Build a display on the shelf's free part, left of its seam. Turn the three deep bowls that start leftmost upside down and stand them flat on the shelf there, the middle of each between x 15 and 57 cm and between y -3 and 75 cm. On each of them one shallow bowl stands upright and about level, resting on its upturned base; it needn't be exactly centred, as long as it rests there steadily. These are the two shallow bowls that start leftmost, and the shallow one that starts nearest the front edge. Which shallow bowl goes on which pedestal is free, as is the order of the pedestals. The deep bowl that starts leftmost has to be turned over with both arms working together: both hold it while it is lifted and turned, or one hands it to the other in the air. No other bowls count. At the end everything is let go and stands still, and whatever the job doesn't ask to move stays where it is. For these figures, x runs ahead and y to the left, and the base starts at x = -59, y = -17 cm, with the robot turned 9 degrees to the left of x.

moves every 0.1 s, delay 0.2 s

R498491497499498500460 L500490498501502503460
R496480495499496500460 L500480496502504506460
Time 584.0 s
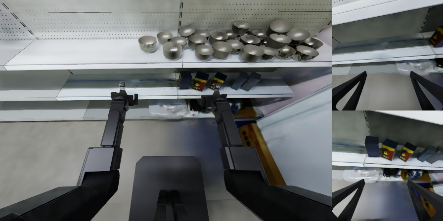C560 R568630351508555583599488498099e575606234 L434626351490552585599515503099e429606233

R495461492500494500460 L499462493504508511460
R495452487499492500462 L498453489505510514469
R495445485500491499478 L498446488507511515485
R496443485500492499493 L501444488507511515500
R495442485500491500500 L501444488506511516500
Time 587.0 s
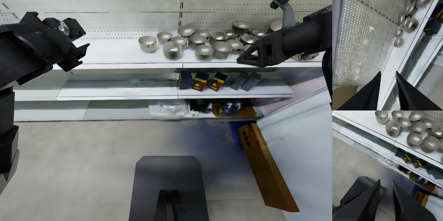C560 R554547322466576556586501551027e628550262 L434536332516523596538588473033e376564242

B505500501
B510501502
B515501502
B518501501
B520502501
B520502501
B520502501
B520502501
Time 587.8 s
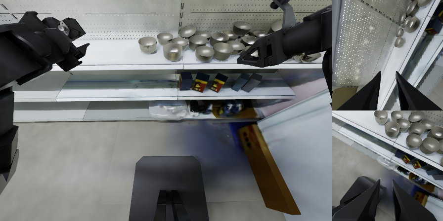C560 R559550324467576556586500551027e633553263 L439540335516523596538588472033e380568245

B520502502
B520502502
B520503501
B520503501
B520503501
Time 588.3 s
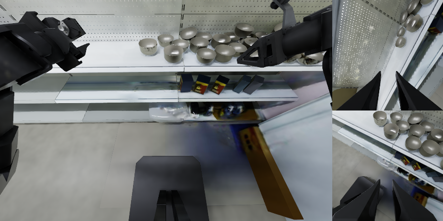C560 R562545324466576556586500552027e637548264 L442535334515523596538588473033e384563243

B520502501
B520502502
B520502502
B520502501
B520502501
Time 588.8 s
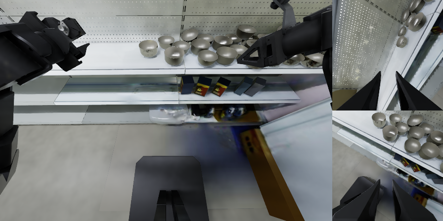C561 R557546321467576556586500551027e631549260 L437535331516523596538588472033e379564242

B520502501
B520502501
B520502501
B520502502
B520503502
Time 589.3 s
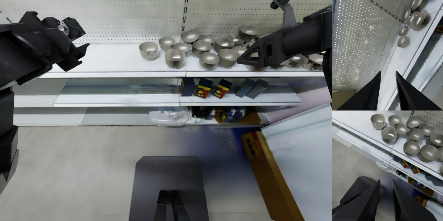C561 R555548322467576556586500551027e630551261 L436538332516523596538588472033e377566243

B520503502
B520503501
B520502501
B520502501
B520502501
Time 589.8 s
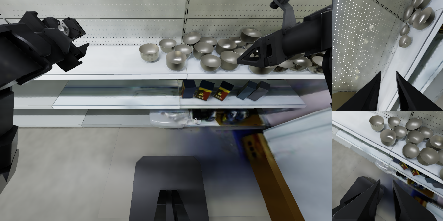C560 R555547322466576556586500551027e629550261 L435536331516523596538588473033e377564241

B520502501
B520502501
B520502502
B520502502
B520502502
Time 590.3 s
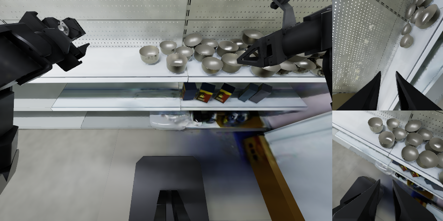C560 R557547319466576556586500551027e631550259 L437537330516523596538588472033e379565240

B520502501
B520503501
B520503501
B520503501
B520502502
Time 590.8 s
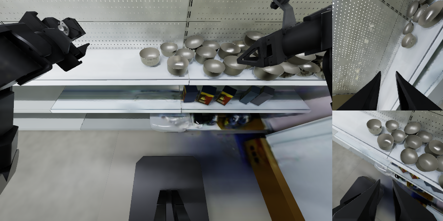C560 R558547325467576556586500551027e632550264 L438536335516523596538588472033e379564246

B520502502
B520502501
B520502501
B520502501
B520502501
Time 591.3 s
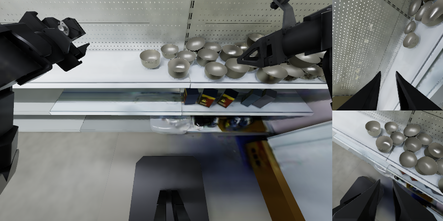C561 R559542323466576556586500551027e634545262 L440532333516523596538588473033e381560243

B520502501
B520502502
B520502502
B520503501
B520503501
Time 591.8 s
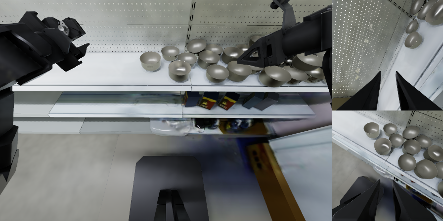C560 R559549321467576556587500550027e633552259 L440539332517523596537588472033e380567243

B520503501
B520502502
B520502502
B520502502
B520502501
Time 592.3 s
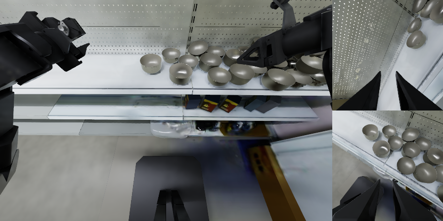C561 R558545325467576556586500551027e633548264 L439534336516523596538588472033e380563246

B520502501
B520502501
B520502501
B520502501
B520502502
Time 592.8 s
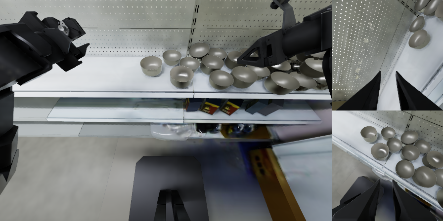C561 R556548324466576556586500551027e630551264 L436537334516523596538588473033e377565244

B520503502
B520503501
B520503501
B520502501
B520502501
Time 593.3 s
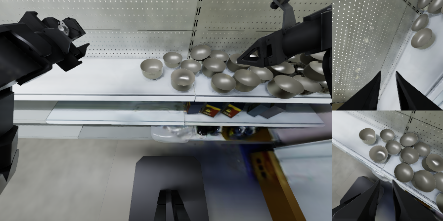C560 R560546324467576556586500551027e634550263 L440536335516523596538588472033e381564246

B520502501
B520502502
B520502502
B515502501
B510501501
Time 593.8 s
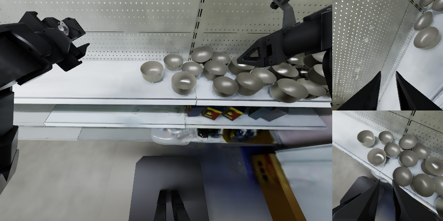C561 R557546323467576556586500551027e631549262 L437535334516523596538588472033e379563244

B505501500
hold
hold
hold
R490503504500498500500
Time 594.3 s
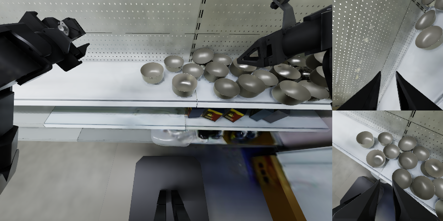C561 R559550321467576556586500550027e633553261 L440540333517523596537588472033e380568243

R481507507500495500500
R470511510500492500500e490496521
R469515514499493500500e489492523
R474515513498494499500
R471515514498494500500
R468515515499493500500e484496525
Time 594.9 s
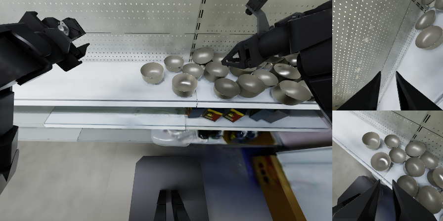C561 R548554325462575553580499559027e629552268 L440540333517523596537588472033e380568243

R468514515499493500500e485490525
R472515514498493498500
R468516515498493499500
R466517515498493500500
R469515516499493500500e481493522
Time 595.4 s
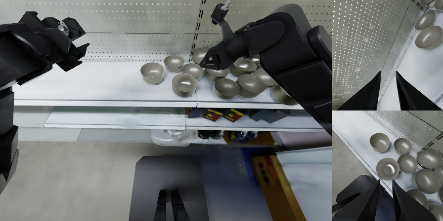C561 R533560330455576547571499570027e622551279 L440540333517523596537588472033e380568243

R471515516499494499500e481490522
R473515516499494497500
R468516515499494499500
R467517515499494499500
R470515516499494499500
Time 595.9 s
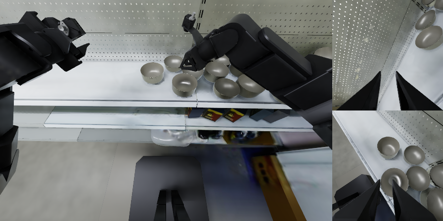C561 R516567336449577539560499580027e611551290 L440540333517523596537588472033e381568243

R470515517499494499500
R470516518499494499500
R470516517499494499500
R470516517499494498500
R470517518499494498500
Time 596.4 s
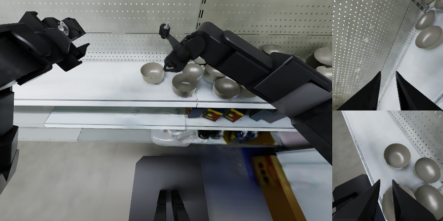C561 R500574342444577531548499588027e598552298 L440540333517523596537588472033e381568243

R469516518499495499500
R473516517499495499500
R477515515499496498500
R482513514499498498500
R484510511500498499500
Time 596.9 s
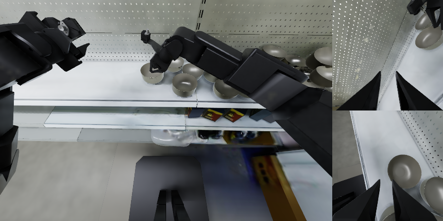C561 R484580348441577523535499594027e584552304 L440540333517523596537588472033e381568243

R488508509500498499500
R491507508499499499500
R493506508499499499500
R493505506
R493505505500500499500
